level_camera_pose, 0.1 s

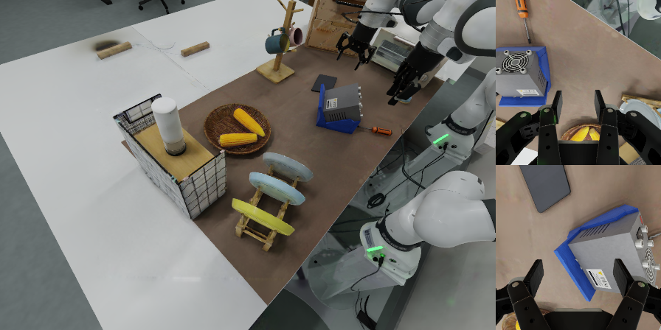R 460 524 877, -3 100 4, 74 5 -67, 84. L 489 436 568, -3 100 2, -26 1 -97, 45. Camera 743, 6 83 55, 100 -8 0
R615631469497600504574505433084 L622609392497600502474501403045

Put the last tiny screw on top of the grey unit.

R627620477499600500577501436088
